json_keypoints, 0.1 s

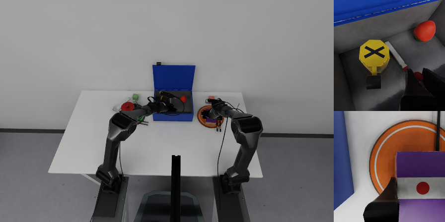R 395 -257 35, 33 -3 -94, -10 -99 0, 67. L 463 1 63, 56 -41 -72, -49 -86 12, 21. Camera -194 15 988, 55 1 -83, 1 -100 -1
{"right": {"points": [355.7, -253.2, 148.6, 399.7, -214.1, 35.4, 390.8, -300.8, 35.5]}, "left": {"points": [396.1, 50.0, 149.5, 452.8, -17.2, 65.3, 472.9, 18.3, 60.5]}}

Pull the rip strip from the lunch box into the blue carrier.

{"right": {"points": [355.7, -252.9, 148.7, 400.6, -209.2, 35.5, 390.0, -305.6, 35.6]}, "left": {"points": [396.9, 49.4, 150.6, 446.7, -30.0, 67.8, 481.0, 30.5, 60.0]}}
